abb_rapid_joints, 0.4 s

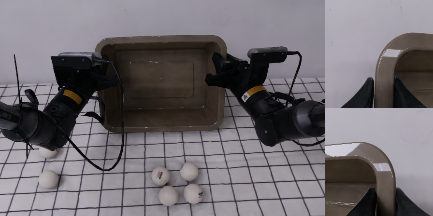R joints 18 125 -64 -1 -59 11, 541 -106 166, 94 35 1, 34 -92 -18, 13. L joints -10 122 -58 9 -62 -16, 537 178 168, 96 -29 0, -29 -94 16, 15. Camera 18 23 549, 69 2 -73, 0 -100 -2
T_ROB_R: MoveAbsJ [18.3,125.5,-64.4,-1.3,-58.7,10.8], vmax, fine, tool0;
T_ROB_R: g_MoveTo 13.3;
T_ROB_L: MoveAbsJ [-10.4,122.3,-57.9,8.7,-62.3,-15.9], vmax, fine, tool0;
T_ROB_L: g_MoveTo 15.2;

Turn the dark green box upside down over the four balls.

T_ROB_R: MoveAbsJ [18.4,125.3,-63.7,-1.7,-59.2,11.2], vmax, fine, tool0;
T_ROB_R: g_MoveTo 0.0;
T_ROB_L: MoveAbsJ [-10.4,113.8,-62.5,16.1,-30.0,-22.2], vmax, fine, tool0;
T_ROB_L: g_MoveTo 35.7;
